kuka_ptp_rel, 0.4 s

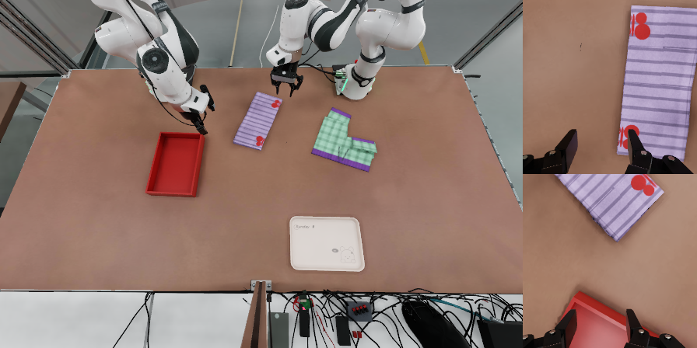R joints 28 -9 9 -142 8 131 -85, 350 -240 200, -6 5 -100, 89 46 -3, 57. L joints -24 -17 -49 -148 -11 138 -47, 164 116 190, 10 -2 -99, -27 -96 -1, 57. Camera 825 23 939, -33 -1 -94, 0 100 -2

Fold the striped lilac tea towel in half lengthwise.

R: PTP_REL {A1 2.56, A2 5.04, A3 2.02, A4 0.79, A5 0.71, A6 3.84, A7 -8.48}
R: GRIP(52.0)
L: PTP_REL {A1 3.41, A2 11.88, A3 -8.06, A4 4.05, A5 16.36, A6 3.25, A7 -16.35}
L: GRIP(55.4)
